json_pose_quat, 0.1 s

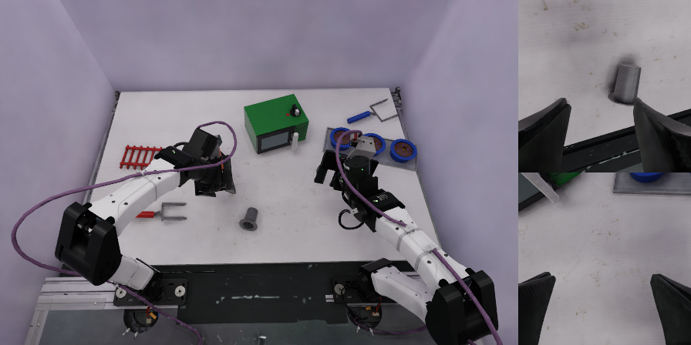R 306 -227 144, 86 2 -51, -11 -97 -22, 92. L 263 105 121, 34 -32 -89, -1 -94 33, 63. Camera -168 3 941, 51 0 -86, -1 -100 0
{"right": {"position": [0.306, -0.227, 0.144], "rotation": [0.067, -0.864, 0.102, -0.488], "gripper": 0.092}, "left": {"position": [0.263, 0.105, 0.121], "rotation": [0.167, 0.971, 0.025, 0.168], "gripper": 0.063}}

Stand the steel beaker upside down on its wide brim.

{"left": {"position": [0.242, 0.087, 0.115], "rotation": [0.093, 0.992, -0.039, 0.078], "gripper": 0.062}}
